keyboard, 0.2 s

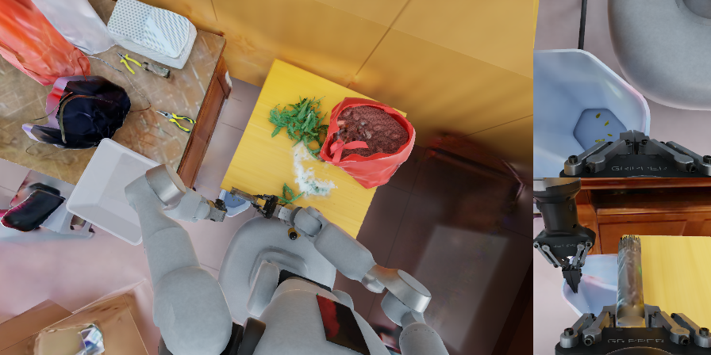R -51 1237 -5, -65 71 26, 37 0 93, 29. L -176 1355 -57, 27 96 -8, -35 2 -94, 2. Camera 1271, 0 100 7, 100 0 0

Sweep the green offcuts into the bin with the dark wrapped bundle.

R> d5 r7 w1 x29 L> x2
